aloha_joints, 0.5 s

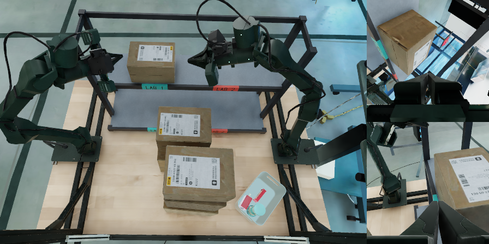R joints -21 103 129 -48 -15 -2, 153 6 466, 12 93 -36, 99 -15 -7, 0. L joints 30 60 93 -55 -15 49, 171 242 460, 65 -67 -36, 61 19 77, 0. Camera -331 45 1028, 43 -2 -90, 0 -100 3
[0.520, 1.041, 1.623, -0.962, -0.258, 0.861, 0.00, -0.374, 1.799, 2.259, -0.838, -0.263, -0.031, 0.00]

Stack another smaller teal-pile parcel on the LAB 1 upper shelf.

[0.520, 1.041, 1.623, -0.962, -0.258, 0.861, 0.00, -0.173, 1.567, 1.911, -0.692, -0.095, -0.006, 0.00]
